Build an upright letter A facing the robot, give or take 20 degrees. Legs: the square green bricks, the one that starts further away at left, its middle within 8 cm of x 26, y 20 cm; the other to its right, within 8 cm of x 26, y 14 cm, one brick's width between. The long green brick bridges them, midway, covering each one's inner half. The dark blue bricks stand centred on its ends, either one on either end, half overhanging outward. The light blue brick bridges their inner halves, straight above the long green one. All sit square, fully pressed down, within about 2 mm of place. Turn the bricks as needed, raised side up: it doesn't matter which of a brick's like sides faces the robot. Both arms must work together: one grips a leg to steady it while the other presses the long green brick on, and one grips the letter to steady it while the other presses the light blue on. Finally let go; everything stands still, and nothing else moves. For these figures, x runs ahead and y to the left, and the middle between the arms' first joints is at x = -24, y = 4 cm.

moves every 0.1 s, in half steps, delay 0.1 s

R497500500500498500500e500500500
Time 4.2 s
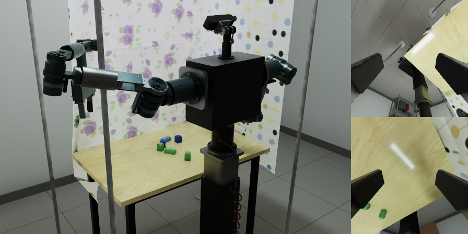C519 R572682786504600499599496488081e596664729 L407623623501600498515502599080e408548539

R483504496497490503500e494498498
R466508497496480505500e490496499
R452510499498470506500e489494501
R437508497498460509500e487492503
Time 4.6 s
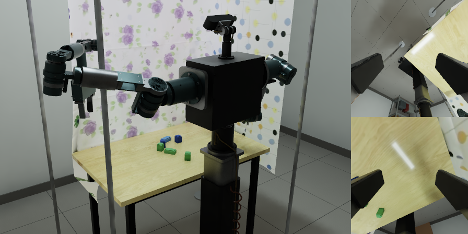C519 R566682787501600500600499504081e595664730 L407623623501600498515502599080e408548539

R424510494497452510500e483488504
R410510490495444512500e481486507
R402510483497438513500e480484509
R396510478498434514500e478484508
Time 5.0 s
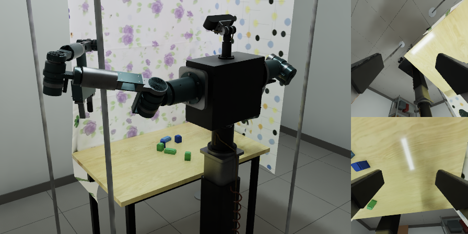C519 R548684786494600498589507545081e592661732 L407623623501600498515502599080e408548539

R388512469497428516500e477482509
R385512459496426517500e477480509
R388512451497426519500e475480508
R391512443499426517500e477478509
